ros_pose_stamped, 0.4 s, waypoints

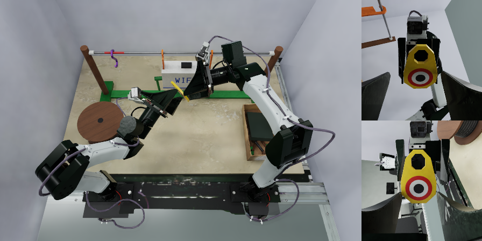R 273 -17 333, -13 97 -22, 31 -17 -94, 59. L 277 24 319, 74 -55 37, -33 18 93, 87. Camera -171 11 957, 48 -1 -88, 0 -100 1
right_pose: {position: {x: 0.2734, y: -0.0169, z: 0.3331}, orientation: {x: -0.764, y: -0.161, z: -0.048, w: 0.622}}
right_gripper: {position: 0.0593}
left_pose: {position: {x: 0.2774, y: 0.0243, z: 0.3186}, orientation: {x: 0.507, y: 0.238, z: 0.391, w: 0.730}}
left_gripper: {position: 0.0868}

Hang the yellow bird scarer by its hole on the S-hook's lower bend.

right_pose: {position: {x: 0.2809, y: -0.0177, z: 0.3313}, orientation: {x: -0.774, y: -0.157, z: -0.068, w: 0.609}}
right_gripper: {position: 0.0180}
left_pose: {position: {x: 0.2778, y: 0.0240, z: 0.3179}, orientation: {x: 0.509, y: 0.241, z: 0.388, w: 0.730}}
left_gripper: {position: 0.0870}
